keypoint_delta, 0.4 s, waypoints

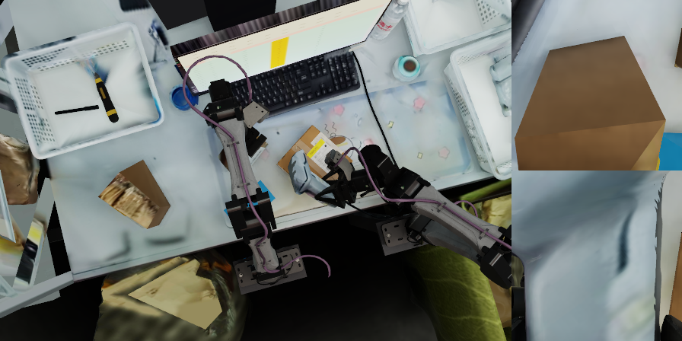R 177 1083 20, -83 53 -18, 32 70 64, 66. L -35 1124 167, 22 97 -8, 75 -22 -62, 88. Camera 1247, 0 100 6, 100 0 0

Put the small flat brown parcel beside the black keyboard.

R500500500513529526487471474 L498510490504487473498505473
